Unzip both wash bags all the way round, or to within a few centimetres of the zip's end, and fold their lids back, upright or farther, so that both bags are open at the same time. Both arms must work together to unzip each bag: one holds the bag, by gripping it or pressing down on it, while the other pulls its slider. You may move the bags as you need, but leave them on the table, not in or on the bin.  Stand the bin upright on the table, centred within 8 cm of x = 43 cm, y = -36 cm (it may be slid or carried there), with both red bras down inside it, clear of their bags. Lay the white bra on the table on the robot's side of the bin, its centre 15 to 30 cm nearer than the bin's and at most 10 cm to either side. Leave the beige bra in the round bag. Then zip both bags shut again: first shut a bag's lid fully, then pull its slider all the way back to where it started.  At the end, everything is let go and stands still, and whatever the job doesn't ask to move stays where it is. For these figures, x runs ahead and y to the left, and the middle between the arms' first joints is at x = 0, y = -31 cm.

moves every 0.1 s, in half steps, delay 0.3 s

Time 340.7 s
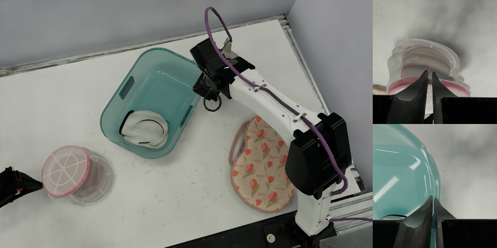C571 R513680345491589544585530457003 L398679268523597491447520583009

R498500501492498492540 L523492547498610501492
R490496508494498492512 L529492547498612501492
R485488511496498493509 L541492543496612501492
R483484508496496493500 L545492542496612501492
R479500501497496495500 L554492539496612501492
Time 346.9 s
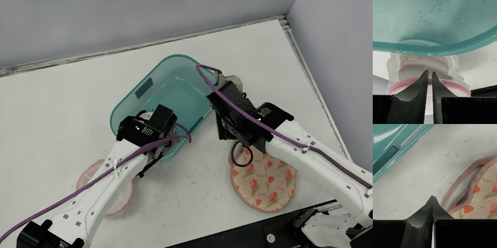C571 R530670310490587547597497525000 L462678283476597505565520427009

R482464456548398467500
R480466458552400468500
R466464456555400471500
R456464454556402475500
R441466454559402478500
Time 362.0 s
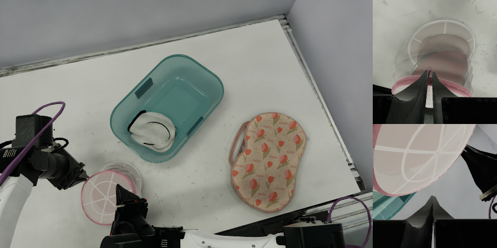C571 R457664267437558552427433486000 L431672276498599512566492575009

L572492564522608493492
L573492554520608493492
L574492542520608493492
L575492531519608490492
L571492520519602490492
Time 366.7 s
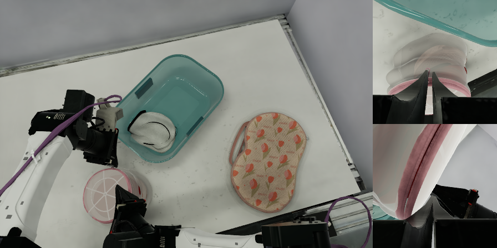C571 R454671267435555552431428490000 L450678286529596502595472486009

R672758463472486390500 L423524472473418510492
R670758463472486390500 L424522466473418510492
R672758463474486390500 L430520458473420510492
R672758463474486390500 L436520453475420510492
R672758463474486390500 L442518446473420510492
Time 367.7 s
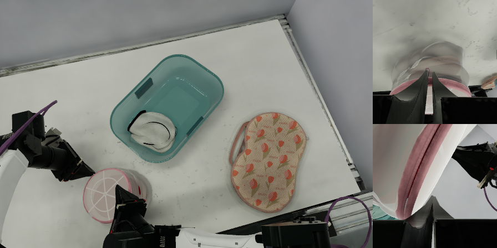C571 R454671267434555551431428490000 L431683279529595506564476573009

R670756463474486390500 L477510420464418505492
R670754463474486392500 L482508417464418505492
R670756463474486390500 L493506416462416503492
R670756463474486390500 L499506415463416501492
R670758463474486390500 L507504415461418500492
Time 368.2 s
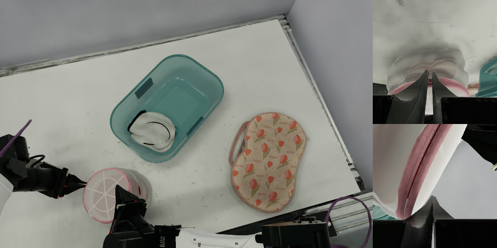C571 R454671267434555551431428490000 L426685270527596508526484595009

R670756463474486390500 L513502417461420498492
R670756463474486390500 L517502426464430497492
R670756463474486392500 L517500432466438495492
R670756463474486390500 L516502446470454495492
R670754463474486392500 L515502456475468494492
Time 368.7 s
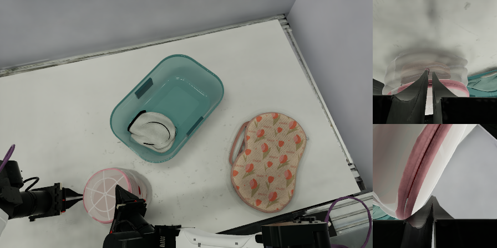C571 R454671267434555551431428490000 L425685261523597509483495598009

R670754463474486392500 L515502458477478492492
R670754463474486392500 L515502458477482492492
R670756463474486390500 L515502458477484492492
R670758463474486390500 L515502458477484492492
R670758463474486390500 L515502458479488493492
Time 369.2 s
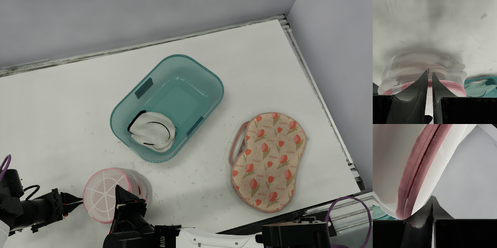C571 R454671267434555551431428490000 L426685258521597509467498594009

R670756463474486390500 L514502460479492493492
R670754463474486392500 L514502460481496493492
R670754463474486392500 L514502462483498494492
R670754463474488392500 L515502465483502494492
R670756465474488390500 L515502467485504494492
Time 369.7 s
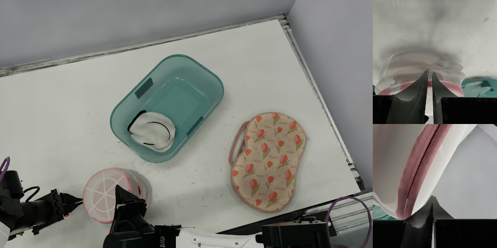C571 R454671267434555551431428490000 L426685258521597509460500592009

R670754465474488392500 L514500469487504495492
R672754465474488392500 L516500471487506495492
R672754465476488393500 L515500473489506495492
R672752465476488393500 L512500476491506496492
R669750467476488393500 L511500480493508496492
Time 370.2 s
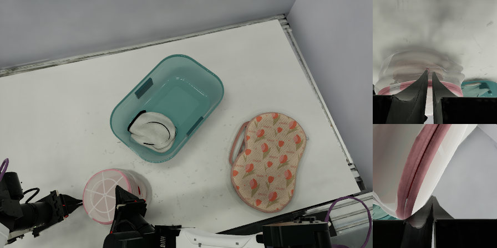C571 R454672267434556550431428490000 L426685257522597507457503590009

R669748467475488395500 L511500480493508496492
R669748467476488393500 L511500482493508496492
R671750467478488393500 L511500482493508496492
R669748469478488393500 L510500484495508497492
R671750469478488393500 L510500484495508497492
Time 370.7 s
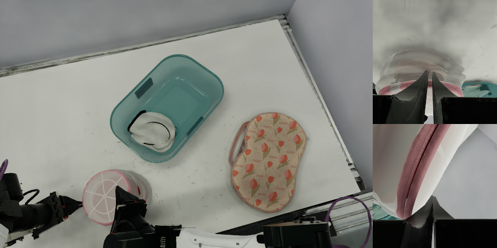C571 R454672266434556550431428490000 L426685255522597506456505590009

R669748469477488395500 L510500484495508497492
R628676477483492421500 L510500484495508497492
R584602484489494448500 L512500485495508497492
R545540493495496472500 L512500486495508497492
R504476501501500496500 L509502490497508497492
R516440502 L502496500502508500492
R531408500 L496492509505506503492
R565396496 L489488518509504506492
R586384495 L480484528512502509492
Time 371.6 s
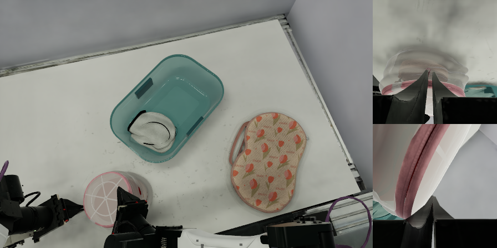C571 R455671266435558549429430490000 L427685253525597501457510589009

R588408496493490527540 L472484538515500514492
R589454492485478544540 L466482545518500517492
R579494489477468558533 L465484547520500518492
R553488487474462572500 L463486548522500518492
R529460485471460588500 L462486552522500518492
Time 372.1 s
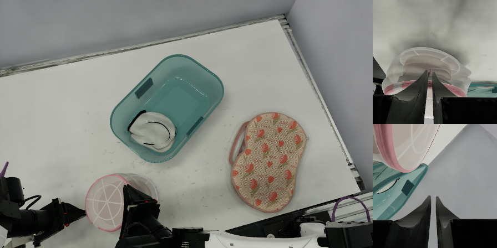C571 R467656265433556548432427490023 L430683249529596497457516589009

R516434477473458598500 L463488555524500519492
R504430474474456601500 L461488573525520517492
R498432475475458599500 L456488590525538515492
R473442477482466578500 L459490613524564512492
R456458477490474557500 L471498623521582505492
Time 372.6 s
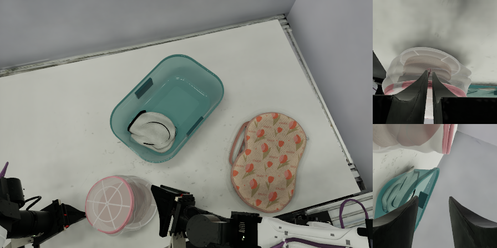C571 R483665266412539528458410494041 L430682248529596494458518589009

R448462478495482542500 L487498623520592501492
R448466485497488534500 L497498617519596499492
R451458492498492531500 L504498604519592497492
R454456494499494529500 L509498593517586496492
R468454494500494525500 L510500575516570496492
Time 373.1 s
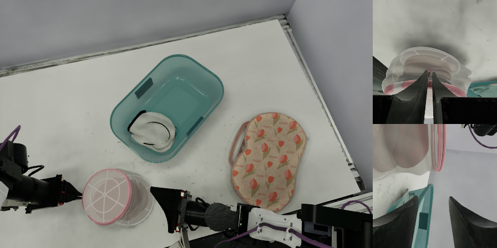C571 R479669265403517514482402500041 L426681263523596486496515599009

R479456493499494520500 L508500564513558497492
R486458490499494518500 L504502549513536497492
R488458491500494516500 L498502539515522500492
R488458491500494516500 L497502534515510500492
R488462491500494516500 L495502536515506500492
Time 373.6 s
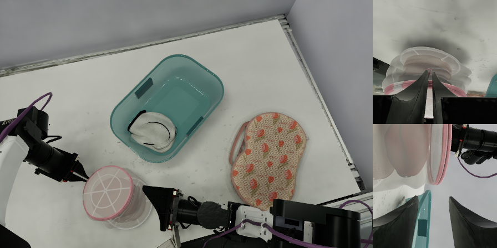C571 R474669266402512514488401500041 L429681274517596478541514590009

R490464491498494514500 L496502540516502500492
R493474494499496510500 L497502543516502500492
R497488495 L498504541516500500492
R500494498 L499508535515500500492
L500508525511500499492
